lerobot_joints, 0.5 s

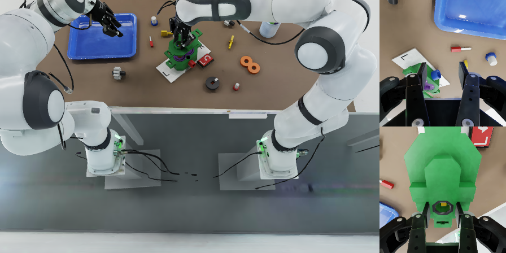R joints 11 11 35 -112 9 123 90, 377 58 143, -16 20 -97, -74 -67 -2, 41. L joints 0 -31 -7 -148 -32 121 -89, 405 306 191, 10 -41 -91, 97 23 1, 48. Camera -281 14 1001, 31 -1 -95, 1 -100 1
{"right_j1.pos": 11.4, "right_j2.pos": 10.9, "right_j3.pos": 35.3, "right_j4.pos": -112.0, "right_j5.pos": 9.4, "right_j6.pos": 123.2, "right_j7.pos": 90.2, "right_grip.pos": 46, "left_j1.pos": -0.1, "left_j2.pos": -30.9, "left_j3.pos": -7.0, "left_j4.pos": -147.7, "left_j5.pos": -32.2, "left_j6.pos": 120.9, "left_j7.pos": -89.4, "left_grip.pos": 54}

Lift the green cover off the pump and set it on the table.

{"right_j1.pos": 4.0, "right_j2.pos": -0.5, "right_j3.pos": 35.0, "right_j4.pos": -123.0, "right_j5.pos": 42.3, "right_j6.pos": 127.8, "right_j7.pos": 59.3, "right_grip.pos": 1, "left_j1.pos": -0.1, "left_j2.pos": -30.9, "left_j3.pos": -7.0, "left_j4.pos": -147.7, "left_j5.pos": -32.2, "left_j6.pos": 120.9, "left_j7.pos": -89.4, "left_grip.pos": 54}
